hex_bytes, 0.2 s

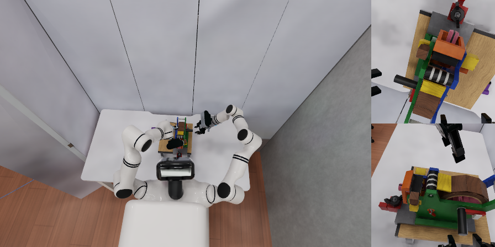R 79 1194 614, -57 82 7, -5 -13 99, 30. L -84 1154 597, 2 87 49, -95 17 -25, 53. Camera 1465, 0 88 48, 100 0 0

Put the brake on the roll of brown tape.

77D7C87C871C860684733800A688237E284E3C3022
